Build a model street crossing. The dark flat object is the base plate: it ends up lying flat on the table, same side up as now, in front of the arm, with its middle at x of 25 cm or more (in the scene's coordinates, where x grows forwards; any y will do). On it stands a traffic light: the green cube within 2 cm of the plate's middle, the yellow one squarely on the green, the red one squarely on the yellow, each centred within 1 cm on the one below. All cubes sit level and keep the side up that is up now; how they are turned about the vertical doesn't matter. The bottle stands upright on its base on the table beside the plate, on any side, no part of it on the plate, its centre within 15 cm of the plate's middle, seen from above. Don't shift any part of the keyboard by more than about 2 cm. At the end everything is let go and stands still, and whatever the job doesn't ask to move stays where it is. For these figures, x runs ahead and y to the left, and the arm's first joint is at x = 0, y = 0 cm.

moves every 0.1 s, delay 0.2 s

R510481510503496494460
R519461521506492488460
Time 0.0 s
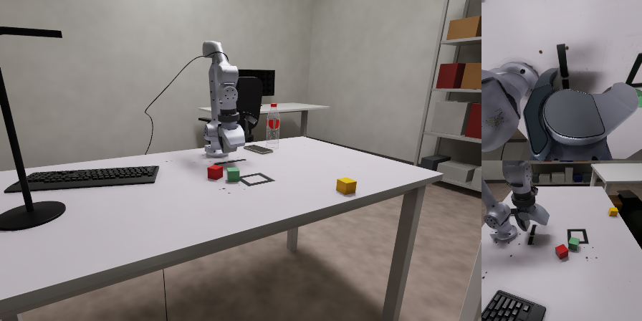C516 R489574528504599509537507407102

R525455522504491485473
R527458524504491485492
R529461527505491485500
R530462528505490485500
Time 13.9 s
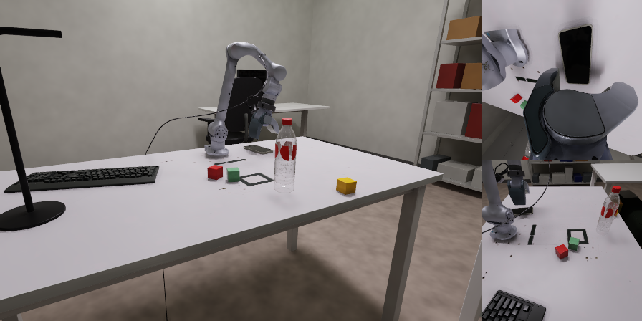C516 R517568570470593480580536548101

R492501499499497502500
R496501499
R497501499
R498501499
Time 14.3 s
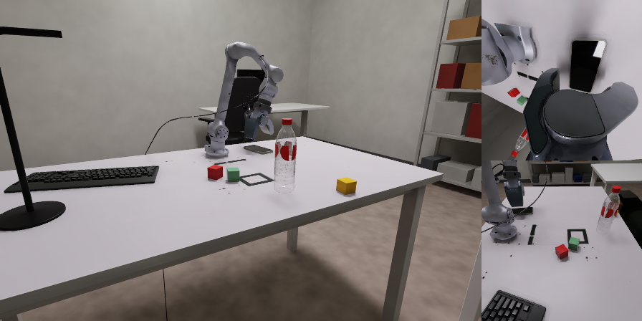C516 R514568570468592477575539554101

R498500499
R498500499
R498501499
R498500499
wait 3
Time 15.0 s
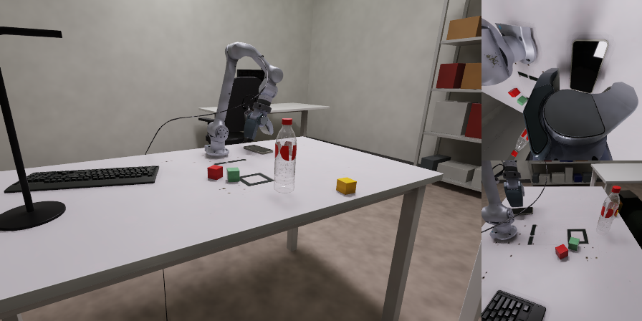C516 R514568570468592477574540554101

R501509501
R502528503500499500500
R500542503
R496535501500499501500
R496516500
R498503500
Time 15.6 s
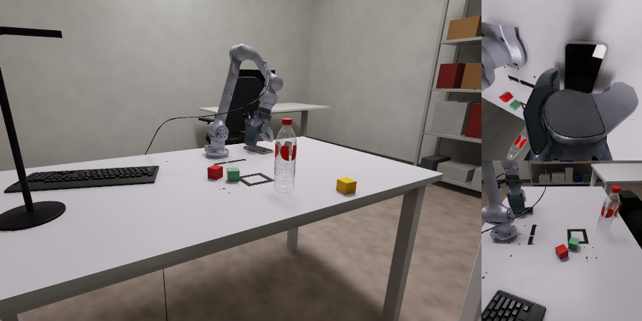C516 R514581571469592476574539555101

hold
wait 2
R500502501500500500494
R500503500500499500494
R500503500
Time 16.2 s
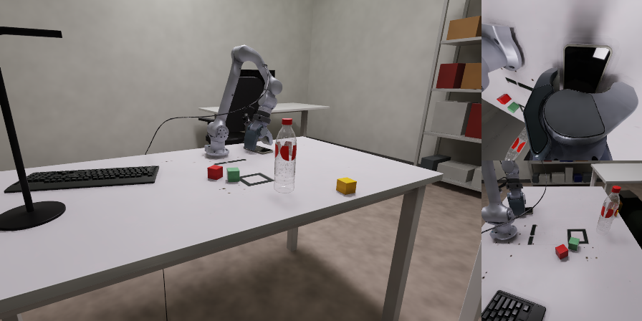C516 R514582571468592476574540555099

R500502500
R500503500
R500503500
R499502499
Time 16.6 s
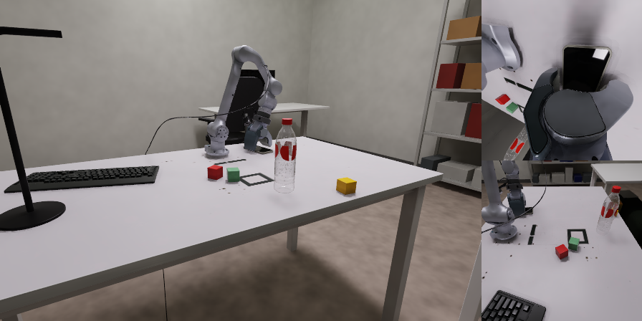C516 R514583572468592476573539555096

R500503499
R500503500
R500503500
R500503500
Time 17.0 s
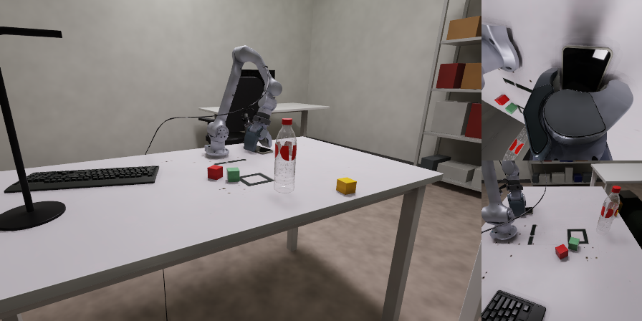C516 R514584572468592476573539556096

R500502499
R499502499
R500503500
R500500500
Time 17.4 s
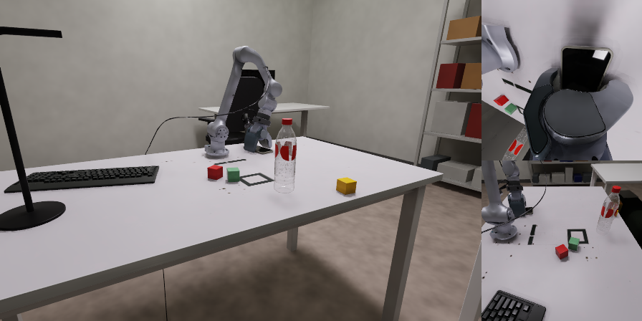C516 R514584572468592476573540556096

hold
R500499500
R500498500
hold
R504496503500500499487
R507493505500500499487
R508495505501500499465
R505498503501500499471
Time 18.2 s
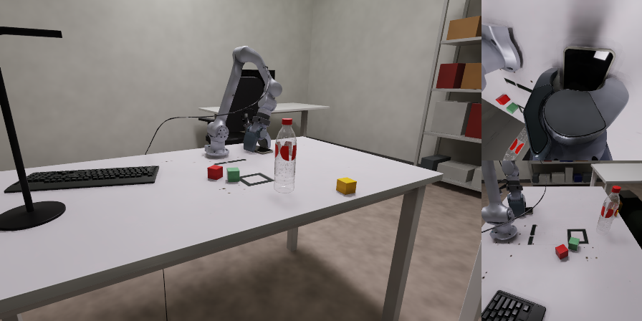C516 R514583572468591475573541555084

R503499501500500500482
R503499501500500499482
R503500501500500499482
R503499501
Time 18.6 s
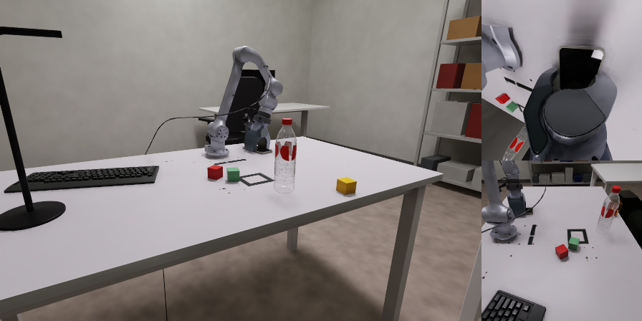C516 R514583572468591476573541556074

R503498501
R502491501
R500485500
R509476493502498498490
R517469486504496496490
